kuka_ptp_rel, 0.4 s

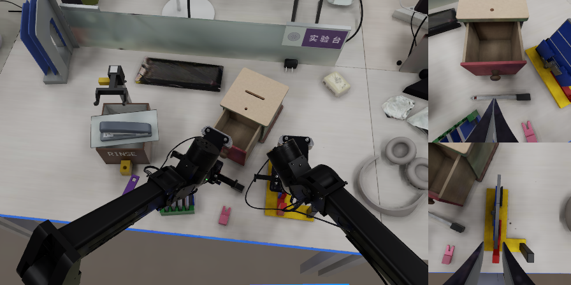R joints 31 82 66 -51 15 35, 308 -177 133, 43 -4 -90, -13 -99 -2, 27. L joints -42 101 72 -20 -9 -10, 362 2 112, 56 -34 -76, -51 -86 1, 0. Camera 1 0 953, 44 0 -90, -1 -100 -1

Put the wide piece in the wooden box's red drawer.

R: PTP_REL {A1 0.08, A2 0.05, A3 -0.02, A4 0.01, A5 0.04, A6 -0.03}
R: GRIP(27.0)
L: PTP_REL {A1 -0.04, A2 -0.86, A3 -0.15, A4 -0.71, A5 -0.03, A6 -0.03}
